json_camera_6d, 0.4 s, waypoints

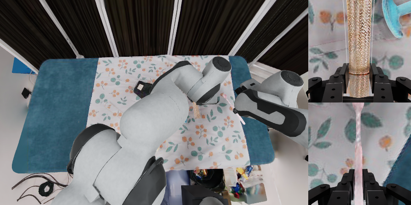R 435 41 787, -2 37 93, 90 -40 18, 10. L 226 -16 821, -2 36 93, -100 4 -4, 25. Camera 859, 2 -36 -93
{"right": {"position": [0.435, 0.041, 0.787], "rotation": [-0.438, -0.839, 0.322, 0.899, -0.400, 0.181], "gripper": 0.010}, "left": {"position": [0.226, -0.016, 0.821], "rotation": [0.053, 0.933, -0.356, -0.998, 0.043, -0.037], "gripper": 0.025}}

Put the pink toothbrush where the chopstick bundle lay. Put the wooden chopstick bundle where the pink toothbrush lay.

{"right": {"position": [0.435, 0.042, 0.785], "rotation": [-0.436, -0.840, 0.323, 0.900, -0.398, 0.179], "gripper": 0.000}, "left": {"position": [0.240, 0.006, 0.892], "rotation": [0.027, 0.934, -0.357, -0.999, 0.018, -0.028], "gripper": 0.000}}
